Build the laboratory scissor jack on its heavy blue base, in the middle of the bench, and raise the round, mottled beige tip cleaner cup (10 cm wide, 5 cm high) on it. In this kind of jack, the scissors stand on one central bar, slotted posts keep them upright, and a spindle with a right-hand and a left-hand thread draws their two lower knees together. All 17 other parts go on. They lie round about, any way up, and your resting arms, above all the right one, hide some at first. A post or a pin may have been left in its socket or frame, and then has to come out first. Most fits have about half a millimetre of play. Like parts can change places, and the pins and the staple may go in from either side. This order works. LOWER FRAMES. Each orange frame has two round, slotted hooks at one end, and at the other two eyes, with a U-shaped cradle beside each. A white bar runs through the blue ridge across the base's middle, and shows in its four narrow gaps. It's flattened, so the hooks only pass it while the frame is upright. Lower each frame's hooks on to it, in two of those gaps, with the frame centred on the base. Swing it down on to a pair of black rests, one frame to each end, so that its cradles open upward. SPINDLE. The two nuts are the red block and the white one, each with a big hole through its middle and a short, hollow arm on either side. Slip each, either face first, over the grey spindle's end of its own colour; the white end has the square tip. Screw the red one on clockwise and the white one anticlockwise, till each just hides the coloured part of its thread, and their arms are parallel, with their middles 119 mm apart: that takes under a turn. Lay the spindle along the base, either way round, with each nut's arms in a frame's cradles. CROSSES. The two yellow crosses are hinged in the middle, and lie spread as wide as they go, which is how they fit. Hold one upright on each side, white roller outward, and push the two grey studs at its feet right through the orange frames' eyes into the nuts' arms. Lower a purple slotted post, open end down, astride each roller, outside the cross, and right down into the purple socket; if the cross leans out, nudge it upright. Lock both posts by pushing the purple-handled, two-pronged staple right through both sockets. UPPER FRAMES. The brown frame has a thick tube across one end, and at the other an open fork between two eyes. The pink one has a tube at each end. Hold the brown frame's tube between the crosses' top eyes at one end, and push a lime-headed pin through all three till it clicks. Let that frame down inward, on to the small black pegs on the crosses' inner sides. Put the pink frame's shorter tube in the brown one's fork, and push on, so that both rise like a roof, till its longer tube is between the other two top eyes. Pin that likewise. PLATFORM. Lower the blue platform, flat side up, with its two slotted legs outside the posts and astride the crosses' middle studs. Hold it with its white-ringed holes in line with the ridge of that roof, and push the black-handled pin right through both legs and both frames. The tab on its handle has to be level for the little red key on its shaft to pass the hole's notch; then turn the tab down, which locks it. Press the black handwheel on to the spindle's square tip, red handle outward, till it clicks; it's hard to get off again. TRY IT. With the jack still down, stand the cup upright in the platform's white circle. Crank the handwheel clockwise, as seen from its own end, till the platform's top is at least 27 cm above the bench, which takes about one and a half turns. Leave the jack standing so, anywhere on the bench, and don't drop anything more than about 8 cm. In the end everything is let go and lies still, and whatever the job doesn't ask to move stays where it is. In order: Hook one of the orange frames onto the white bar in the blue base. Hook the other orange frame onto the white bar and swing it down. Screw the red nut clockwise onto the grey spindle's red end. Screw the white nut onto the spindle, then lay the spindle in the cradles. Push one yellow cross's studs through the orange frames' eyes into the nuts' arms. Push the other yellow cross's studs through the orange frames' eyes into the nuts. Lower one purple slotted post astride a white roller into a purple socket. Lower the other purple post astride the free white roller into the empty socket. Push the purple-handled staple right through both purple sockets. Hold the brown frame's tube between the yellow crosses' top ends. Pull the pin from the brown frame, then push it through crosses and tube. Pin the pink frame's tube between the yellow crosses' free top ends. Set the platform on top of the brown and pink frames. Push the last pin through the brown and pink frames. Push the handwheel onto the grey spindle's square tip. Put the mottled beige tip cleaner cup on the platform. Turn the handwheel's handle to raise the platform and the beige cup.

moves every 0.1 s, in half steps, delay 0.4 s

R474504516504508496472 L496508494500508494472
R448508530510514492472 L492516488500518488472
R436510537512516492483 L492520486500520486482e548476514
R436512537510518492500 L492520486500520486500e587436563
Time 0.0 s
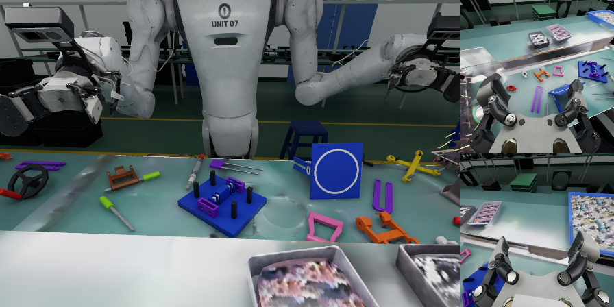C529 R438525316516525405401501484120e418552443 L609525369463526411407497537120e586545474

R436514539510518492500 L490528488502522484500
R438514538512518492500 L490540492506522482500
R438514536512518492500 L490538494506522484500
R438514536512516492500 L490534492504522484500e576404511
R436516537510516492500 L490534492504520484500
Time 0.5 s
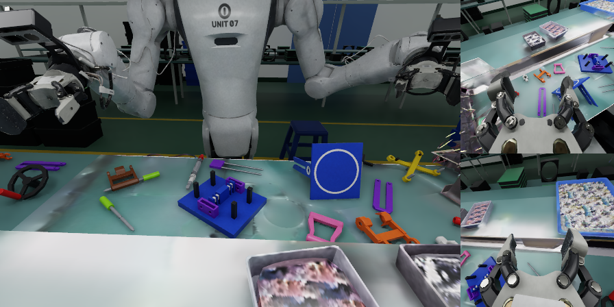C529 R424528325505533406400509498093e417553448 L607528365453528417415510552092e598536479

R436514537510518492500 L492532492504520486500
R436518539512518492500 L492528490502520486500e548432476
R438516536510518492500 L494528490504520484500
R438516536510518492500 L494528490502520484500
R438518536512516492500e472492518 L494522486500520484500
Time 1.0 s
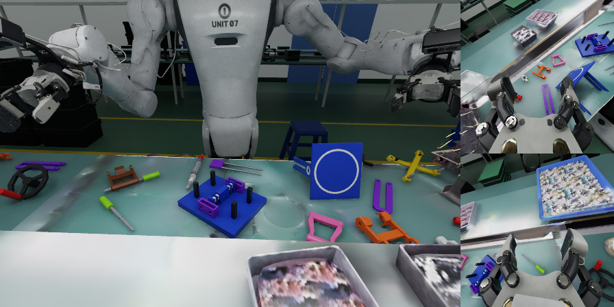C529 R408533334493544410402516515093e416553453 L604534362442536427428521567092e617515483

R438518536512516492500e466488520 L492522486500520486500e528450458
R436520539512518494500 L492520486500520486500e528442456
R436520539512518492500 L494528488502520484500
R436520537512518492500 L494526488502520484500
R436520537510518492500e460482526 L496522486500520484500
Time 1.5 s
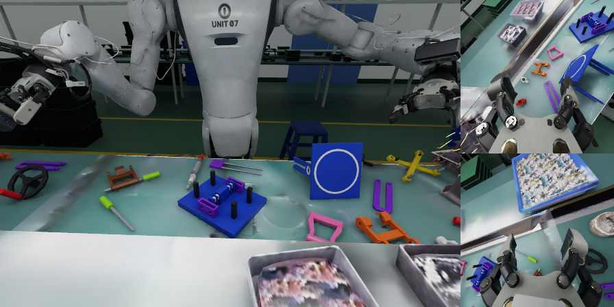C529 R393537344484553417407521531093e412552457 L602540359435544438445530578092e625502474

R438522536510518492500e452478532 L496520486500520484500e513408434
R436522539512516494500 L496522488502518484500e505390422
R438524538512516492500 L496530492504520482500
R436524539512518492500e462476524 L494536494504520482500
R438524536512518492500e454470530 L496532494504520482500
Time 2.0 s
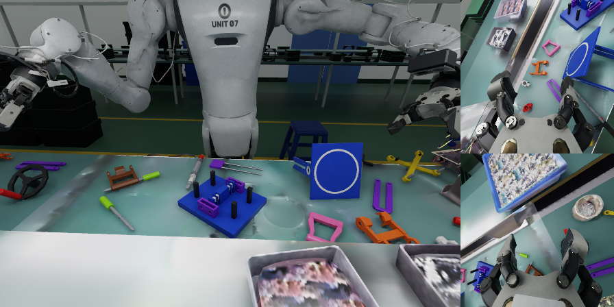C529 R377542353476562426415524548093e406549461 L600545355431552449465538586092e630487461

R436524539512516494500 L496528492502520484500
R438524538512516492500 L496526488500520482500
R438524538512518492500e464470522 L496526488500520484500
R438524536512518492500e458464528 L494522488500520484500
R436526541514516494500 L494524488500520484500
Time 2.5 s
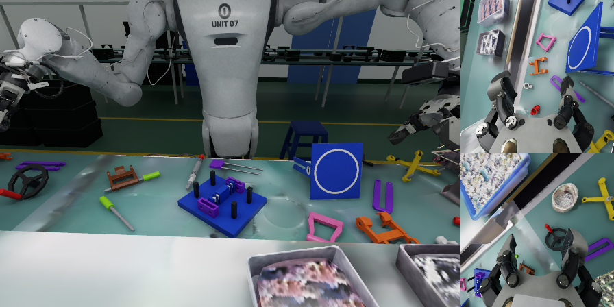C529 R362548362471571436425525562093e397544467 L599550352432562462487541590092e627469442

R440526538512516494500 L492520486500520486500
R440526536510516492500e470470518 L494522486500520484500
R440528536512518492500e464462520 L494522486500520484500
R436526541514518494500 L494522486500520484500
R440526538512516494500 L494522486498520484500
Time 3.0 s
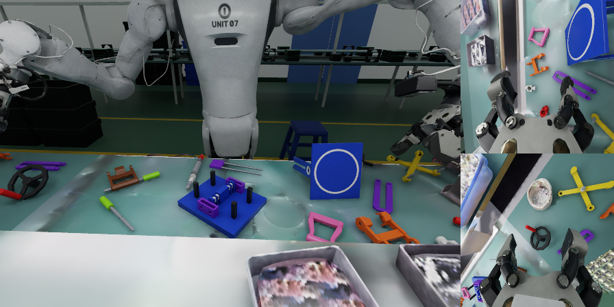C529 R347555372468580449437522574093e390538470 L597556349435571473509542590092e622465429

R440528536510516492500 L492520486498522484500
R442528536510516492500e472464508 L492520486500520486500
R442526536510516492500e468458508 L492520484500520486500
R438528540514516494500 L494522486500520484500
R442530538512518492500 L492520486500520484500
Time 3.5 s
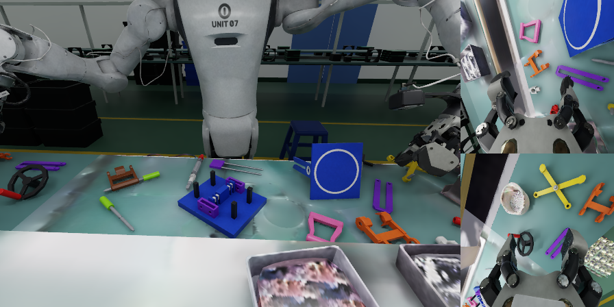C529 R332562381467587462450519585093e384532472 L596561346442580484532540586092e615465419

R444530534512516492500 L492520486498520484500
R444530534512516492500e476466486 L492520486498522484500
R446528534510516492500e474462486 L494520486500520486500
R442530538512516494500 L494520486500520486500
R442534538512516492500 L494522486500520484500
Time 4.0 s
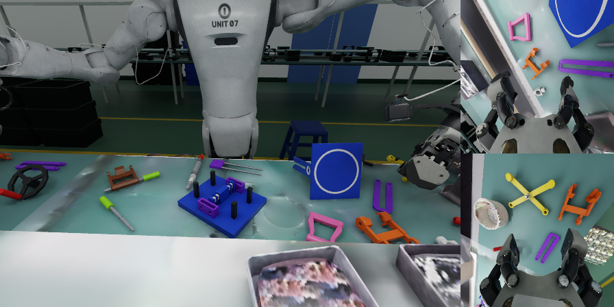C529 R317569391469592475465513593093e378524471 L594566342451587493552535578092e608466410

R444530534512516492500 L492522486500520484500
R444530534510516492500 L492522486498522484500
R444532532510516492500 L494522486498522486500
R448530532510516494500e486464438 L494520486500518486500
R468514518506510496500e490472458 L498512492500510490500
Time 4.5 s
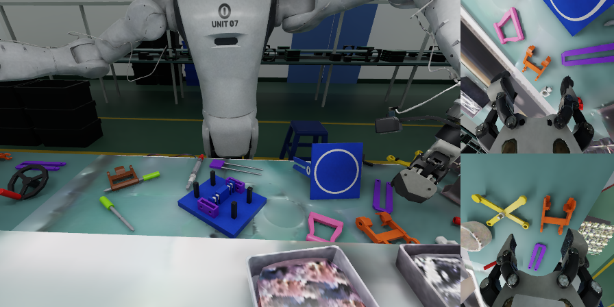C529 R303577400474596489479506598093e373517464 L592571338463593501569527567092e601468403

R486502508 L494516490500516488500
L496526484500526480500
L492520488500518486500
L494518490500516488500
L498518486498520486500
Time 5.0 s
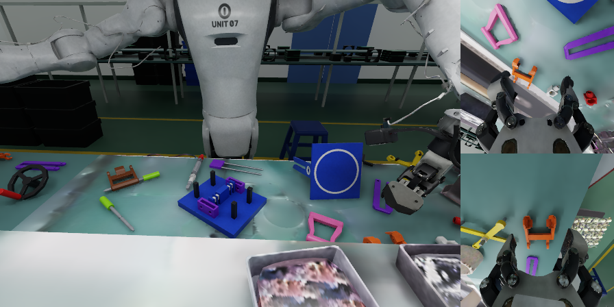C529 R294583406478598497489500599093e371511454 L592575335475597504582519555092e594471398

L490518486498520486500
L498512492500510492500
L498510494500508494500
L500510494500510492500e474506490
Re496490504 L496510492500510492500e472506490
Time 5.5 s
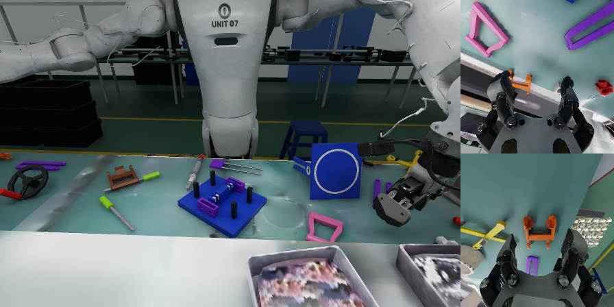C529 R294583406478598497489500599093e370511453 L589580331489599507592508539092e586474394

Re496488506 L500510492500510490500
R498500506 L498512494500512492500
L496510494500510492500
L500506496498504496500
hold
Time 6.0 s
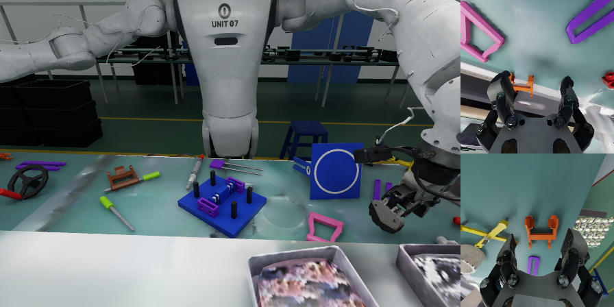C529 R294583405478597497488501599093e370510453 L589582330495600508595502532092e581476392

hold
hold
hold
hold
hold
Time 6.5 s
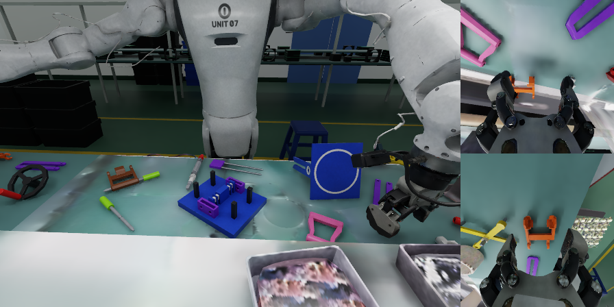C529 R294583406478598497489500599093e370509453 L588584329498600507596500528092e579477391

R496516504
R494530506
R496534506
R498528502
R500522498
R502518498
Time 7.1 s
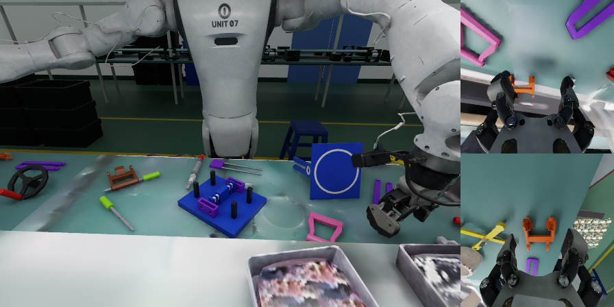C529 R293585406477597497488500599093e370510452 L588584329498600507596500527092e579477391

R502516498
R500518498
R500518498
R502512496
R502508498
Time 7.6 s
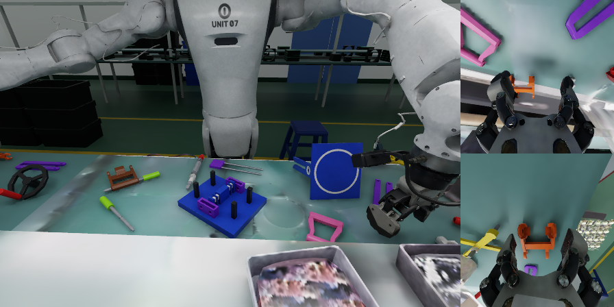C529 R292590407478597497489500599093e371512449 L588584329498600507596500527092e579477391

R502506498500500500460
R502504500500500500460
R502504500500500500460
R502504500500500498460
R502504500500500498460
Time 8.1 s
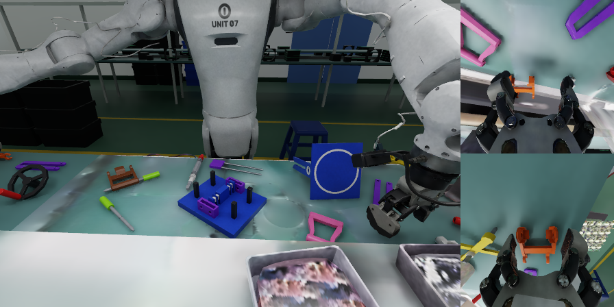C529 R292593407478597497489500599080e372512446 L588584329498600507596500527092e579477391

R504502498
R504502500
R504504500
R502504500
hold
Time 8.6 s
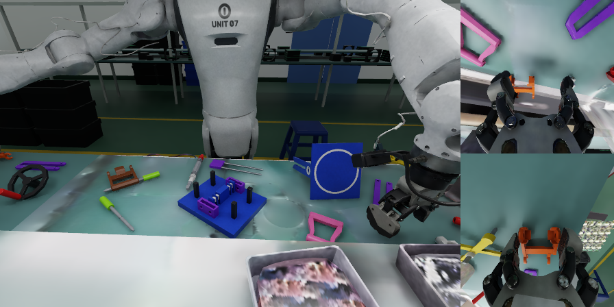C529 R292593407477597497489500599080e372512446 L588584329498600507596500527092e579477391

hold
hold
hold
hold
R512466498498496500490 L498472498500486506500
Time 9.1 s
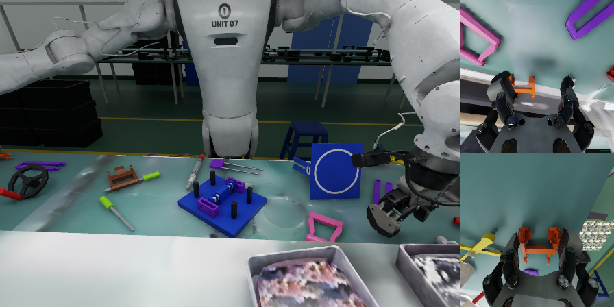C529 R292593407478597497489500599080e372512448 L588584329498600507596500527092e580476392

R520428496496494500490 L496444496498470512500
R530428496494486506490 L494444492496470512500
R548452492488484508490 L492458494496476512500
R558470496488484506490 L492466496496476510500
R558470494486484506490 L494468496496476510500
R562470486484482504490 L492468496498478512500
R564472483484482504490 L494470496498476510500
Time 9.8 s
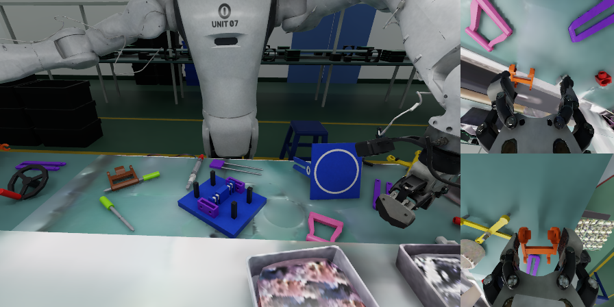C529 R300581403477597489482507598080e371511463 L588574329489599504589507546092e584470394

R536482490490490502490 L494482498498486506500
R538484488488490502490 L494484498498488506500
R552478484484486504490 L494478498498480510500
R564474481482484506490 L494472496498476512500
R536482488490490504490 L494482498498486506500
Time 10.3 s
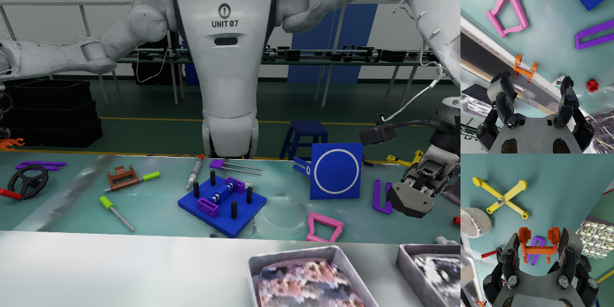C529 R314575401476594475469517594080e377518480 L587567328482598499578515561092e589465397

R536484488490490502490 L494486498498486506500
R552478482486486504490 L492482498498480510500
R566476479482482504490 L496476496496476510500
R538484488488490504490 L494484498498486506500
R536484488488492504490e518506520 L494486498500488508500
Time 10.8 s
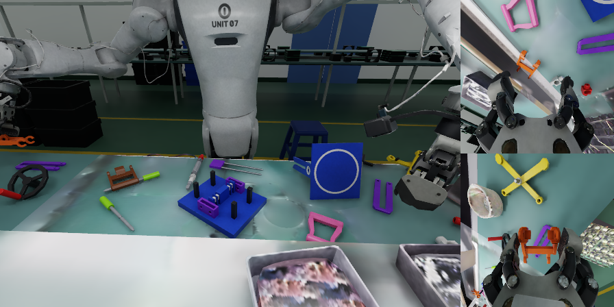C529 R326570397477590462459526587080e383523487 L586563328476597494566521572092e593461400

R552480482484486504490e526512524 L492484496498480510500
R566478481484482504490 L496480496496476510500
R536486488490490502490 L494486500498488506500
R538486486490490504490 L494488498500488506500
R554482482484486504490 L492486496498480510500
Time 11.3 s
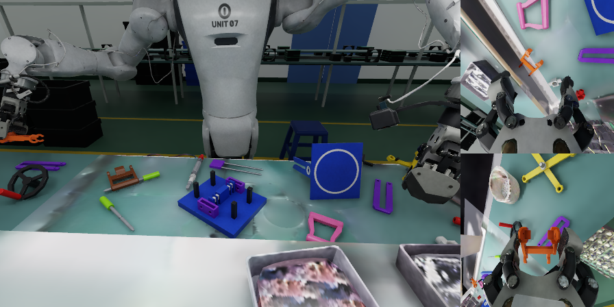C529 R341566393479583448447535577080e390526494 L586559327471595487551527582092e597459403

R568480479482482504490 L494482496496476512500
R540490488490490502490 L496488500500486506500
R540490488490490502490 L494490500500488506500
R556486482484486504490 L492488496498480510500
R570484479482484504490e546524512 L494486498498478510500
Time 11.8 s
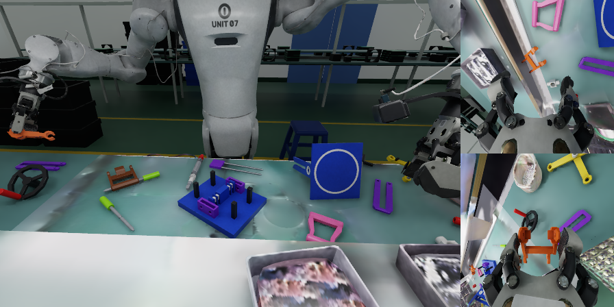C529 R354561390484575436437542565080e397530499 L585556326467592480533532589092e601457407

R542492488490490502490 L496490500498488506500
R542490484488490502490 L494490500498488508500
R558486480484484504490 L494490496498480510500
R572486479482482504490 L494490496498476510500
R540492488490490502490 L492492498498488506500
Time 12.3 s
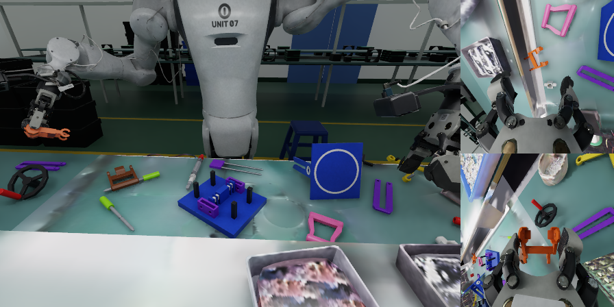C529 R367558387489568428430546554079e406533502 L584553326465590474519534592092e605456411

R542494486490490502490 L494494500498488506500
R558490482484484504490 L494492496498480510500
R574490479482482502490 L494492498498478512500
R572490479484484502490 L494494496496478510500
R572490479484482504490 L494496498496478510500
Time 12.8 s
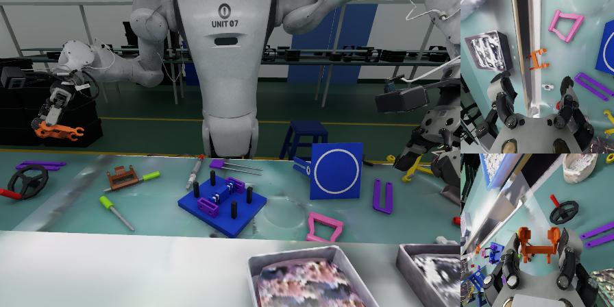C529 R379555383495559419423549540079e413535505 L584552325464587467502536593092e608455414

R572490479482482504490e536512502 L492496498498478510500
R572492479482482504490e536512500 L492496498498476510500
R574490477482482502490 L492496498496478510500
R574492479482482502490 L492498498498478512500
R574494479482482504490 L494502498498478512500
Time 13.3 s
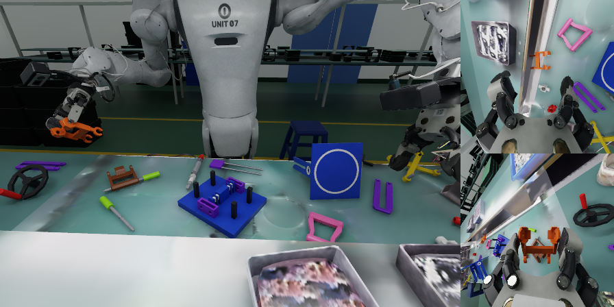C529 R397552378507546411416550519079e420535508 L583551324465583457478538590092e612455418

R574496479482482504490 L494502498498478510500
R574494479482482502490 L494504500498478510500
R574498481484482502490 L492504498496478510500
R574498479482482502490 L494508498498476510500
R574498479482482502490 L492510500498478512500
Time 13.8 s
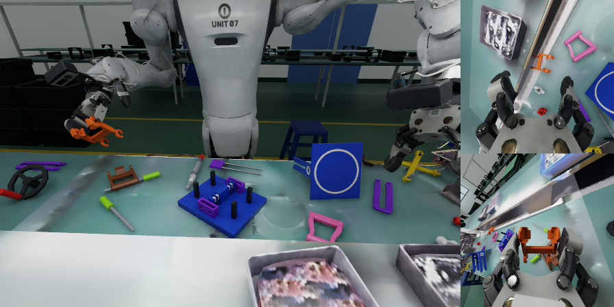C529 R416550374520532407412547498079e426537508 L582551324468579447456537582092e614456421

R574498479482482504490 L492510500498478512500
R576498479482480504490 L494514500500478510500
R574500479484480502490 L492514500498478510500
R574500479482482504490 L494516500498478510500e508520502
R576500479482482504490e510526468 L494518502500478510500
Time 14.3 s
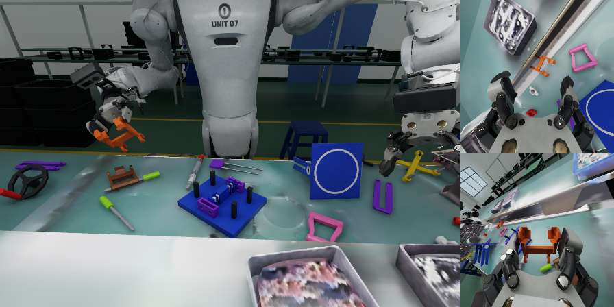C529 R434549369533518407412542477079e428539506 L581552322473574438436534569092e616459423

R578500479482480502490 L492516500498478512500
R574500477482480502490 L492518500498478512500
R576502477482480504490 L494520500498478510500
R576504479482482504490 L494520500498478510500
R576504481482482504490 L490522500498478510500
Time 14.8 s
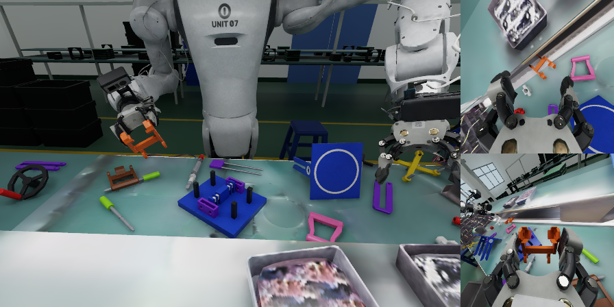C529 R452549365547506412416533457079e429543500 L581555321481571432420530553092e617462422

R576504481482480504490 L490524500498478510500
R576504479482480504490 L490524500500480512500
R576506479482480504490 L492526500500478512500
R578506479482480504490 L492526498498478510500
R576508479482480506490 L492528498498478508500
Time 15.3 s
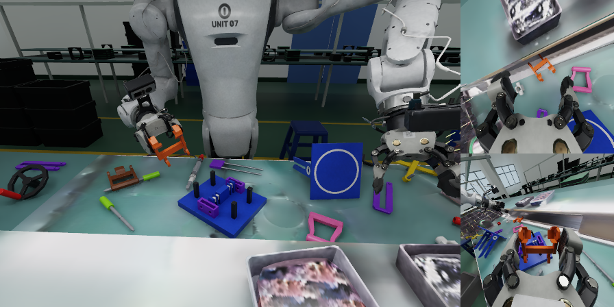C529 R471550361560495421423522440079e430549491 L580560321491567427408523533092e617467420

R576510481482480506490e483518436 L492528498498478510500
R576514481482480504490e481514432 L492530498498478510500
R574518483484482506490 L496530498498478510500
R546510488490488504490 L494520498498488506500e482502478
R524522492494494502490 L496524498498484506500e478504474
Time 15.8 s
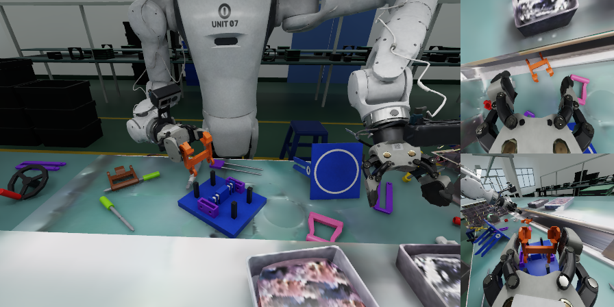C529 R489552357572486433433509426079e430554479 L579566320500566425402514513092e615472416

R516536496496496502490 L498528494498478508500
R516542498e484500474 L496532498498480508500
R508522496e484500480 L496520500498490504500
R506508498 L496520500500492504500e478496478
R504498498 L498520496500488506500e472494472
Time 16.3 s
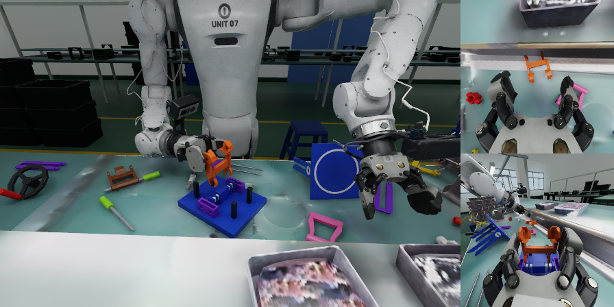C529 R499557355578482440439501421079e428556469 L579572320509564424400507494092e611476411

R504500500 L498516494498492502500
R504500500 L500514496498492502500
L498518500500492504500
L496514498498494504500e476492480
L498514498498494504500e470488476
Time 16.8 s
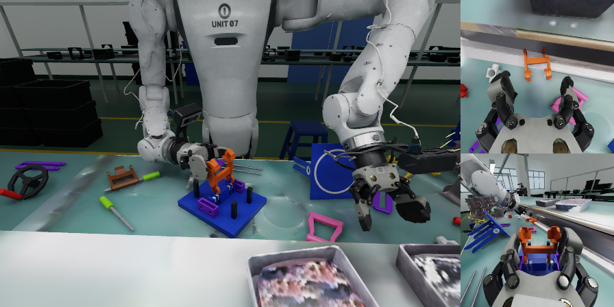C529 R499560354578482440439501420079e426556467 L578577319514564424401503484092e607478407

L500510496500494500500
L500506496
L498504498
Le490492492
Le490492492
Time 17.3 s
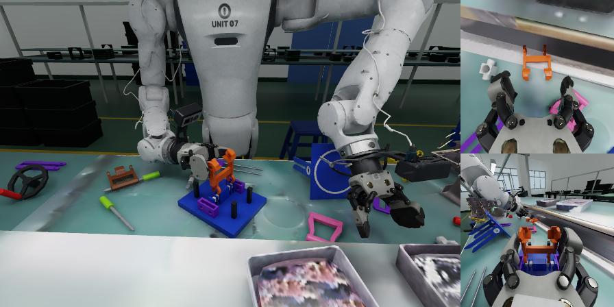C529 R500560354579482441440500420079e426556467 L578581319517564425403500477092e603479404

L498498496
hold
hold
hold
hold
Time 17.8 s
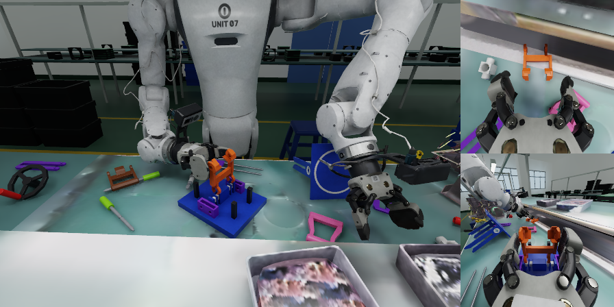C529 R500560354579482441440500420079e426556467 L578581319518564425403500477092e602478402

hold
hold
hold
R502500504496498500490
R502502506494498502490
R500504504
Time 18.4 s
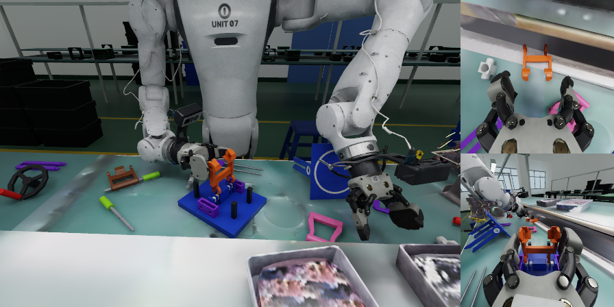C529 R500560354579482441440500420079e426556467 L578582319518564426403500477092e602478402

R498502500
R498508500
R500514500
R500516500
R500512498
R500514500
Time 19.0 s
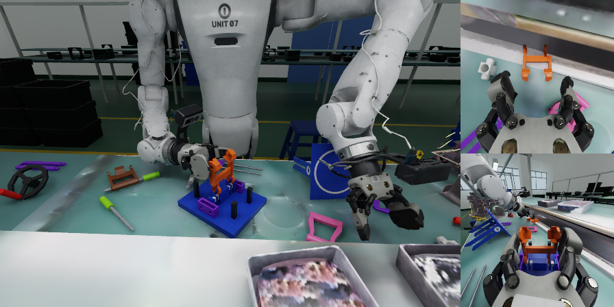C529 R500561355579481442441498419079e426556466 L578582319518564425403500477092e602478402

R500514500
R500516500
R500514500
R500508498
hold
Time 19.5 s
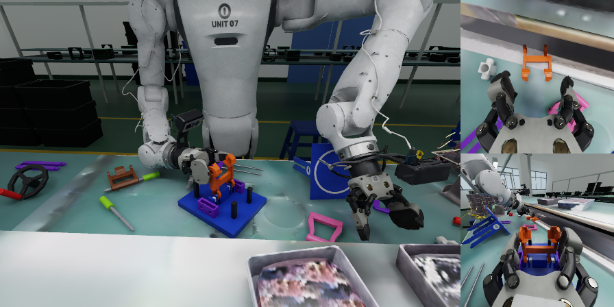C529 R500564355579481442441498419079e426556465 L578582319518564425403500477092e602478402

hold
hold
hold
R508500496508500510490
R514502490518500522490
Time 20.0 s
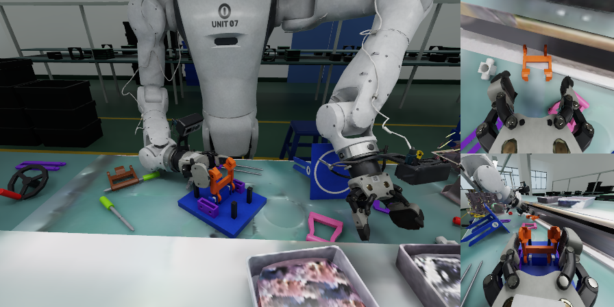C529 R500566355579482442441498419079e426556465 L578582319518564425403500477092e602478402

R516502490520500526490
R514502490518500526490
R514504490520500526490
R514506488520500526490
R514506490518500526490
R516508490518500528490
R516510490520500528490
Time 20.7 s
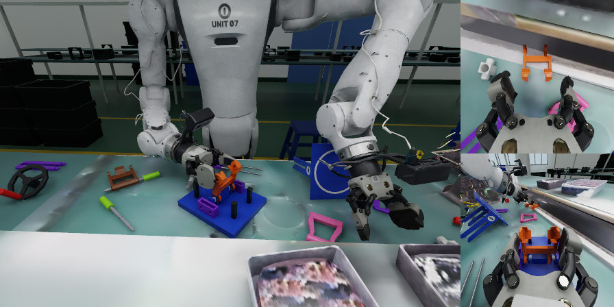C529 R504568352580511441441499419079e429556464 L578582319518564425403500477092e602478402

R514510488520500528490
R514512490520500526490
R514512490520500526490
R508508494512500516490e510498468
R508508496510500514490e506496470
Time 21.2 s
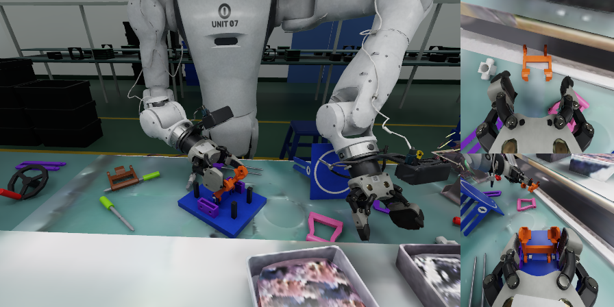C529 R508571349574541446442499419079e434557458 L578582319518564425403500477092e602478402

R506510496512498518490
R508510494512498516490
R506510494512500516490
R506512494514500518490
R506512496514500520490
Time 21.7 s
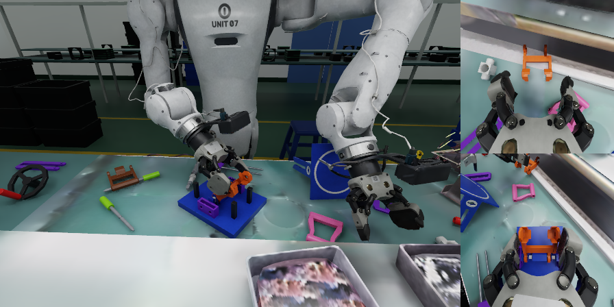C529 R510574348565560453442499419079e439556448 L578582319518564425403500477092e602478402

R504508496508500512490
hold
hold
hold
hold
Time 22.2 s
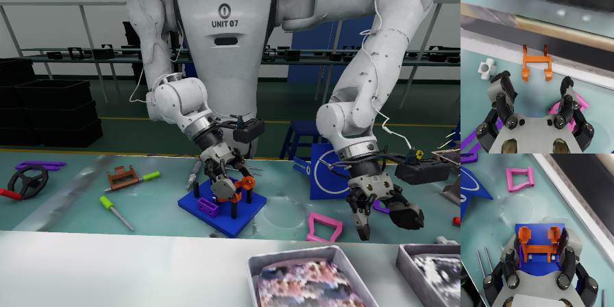C529 R511576347556573460442500418079e443554441 L578582319518564425403500477092e601479402

L504514494
L506528488498502500500
L506532492
L504528494e470502480
L502522494e464496476
L502512492
L506510494
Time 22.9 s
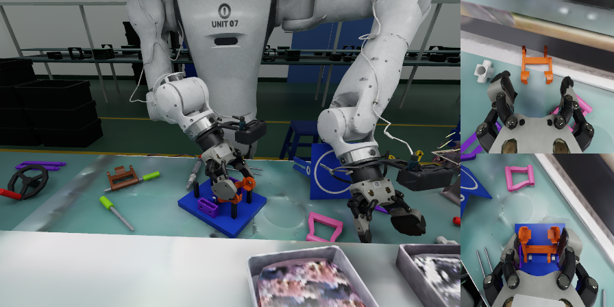C529 R511576347555573460442500418079e444554440 L579585317517564425403499477092e599480401

L502514496
L502516498e474500486
L500512500e470494484
L502504496
L504504496
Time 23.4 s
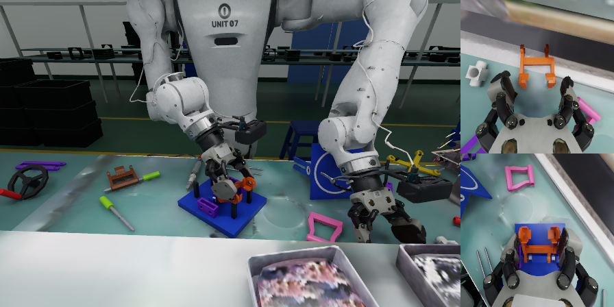C529 R511576347555573460442500418079e444554440 L579589315517563424403499477092e594481398

L502506498500500500460
L500506502502500500460e490498494
L500504504502500500460e490496494
L500504504502500500460
L500504504500500500460
